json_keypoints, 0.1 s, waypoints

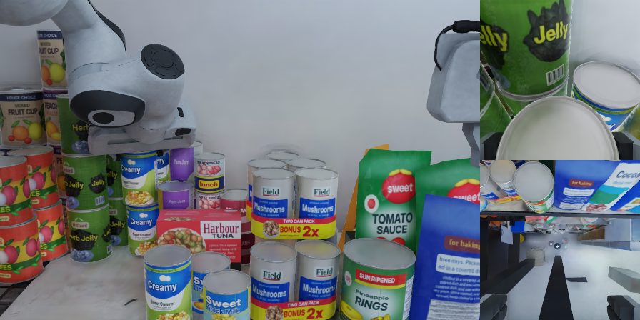R 330 -256 321, 2 -1 -100, 0 -100 1, 78. L 790 233 216, 67 31 -67, 42 -91 0, 77. Camera -88 29 421, 97 0 -24, 0 -100 0
{"right": {"points": [327.8, -255.4, 441.0, 330.4, -207.4, 320.6, 330.2, -305.4, 321.4]}, "left": {"points": [709.3, 195.3, 296.7, 810.5, 188.8, 216.1, 769.6, 277.1, 216.5]}}

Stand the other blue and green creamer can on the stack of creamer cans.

{"left": {"points": [702.8, 192.5, 298.3, 804.2, 185.8, 217.9, 763.1, 274.7, 218.3]}}
